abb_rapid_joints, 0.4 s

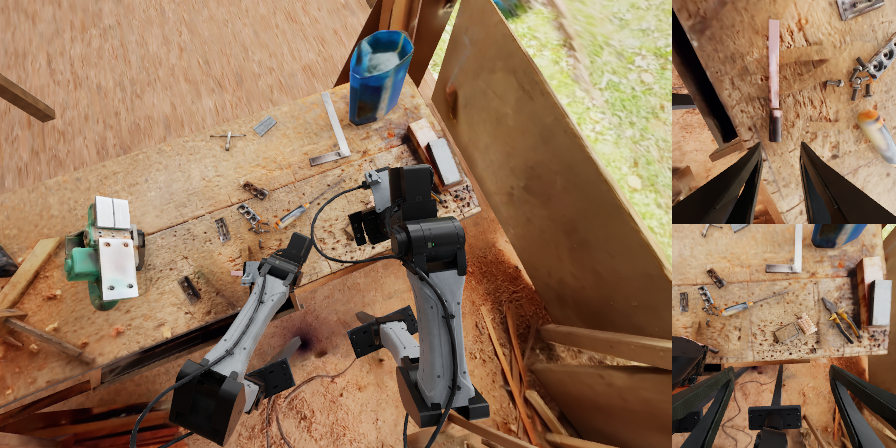R joints -14 77 97 -84 -6 -11, 273 -248 311, 45 0 -89, -2 -100 -1, 98. L joints -42 102 69 -57 -21 -112, 273 31 74, 25 26 -93, 92 -37 14, 40. Camera 141 -98 871, 25 -10 -96, -37 -93 0
T_ROB_R: MoveAbsJ [-13.9,76.8,97.3,-84.1,-6.3,-11.0], vmax, fine, tool0;
T_ROB_R: g_MoveTo 98.2;
T_ROB_L: MoveAbsJ [-42.4,102.0,69.4,-56.8,-21.0,-111.9], vmax, fine, tool0;
T_ROB_L: g_MoveTo 39.6;

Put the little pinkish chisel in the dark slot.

T_ROB_L: MoveAbsJ [-41.7,107.1,63.2,-47.3,-21.0,-111.1], vmax, fine, tool0;
T_ROB_L: g_MoveTo 38.6;
